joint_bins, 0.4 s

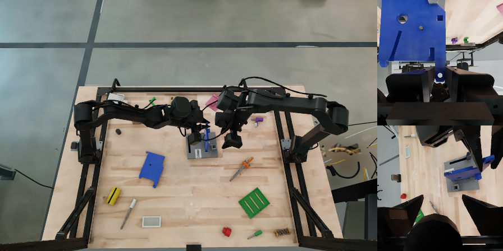R joints -19 90 70 -55 -27 -8, 32 -124 162, -35 37 -86, 92 -5 -40, 80. L joints 15 110 66 14 8 8, 109 -63 143, 8 -87 -49, 100 7 5, 14. Camera -302 28 1027, 42 -1 -91, 0 -100 1

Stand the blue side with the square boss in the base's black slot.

128 128 128 128 128 128 255 132 130 129 129 134 122 0
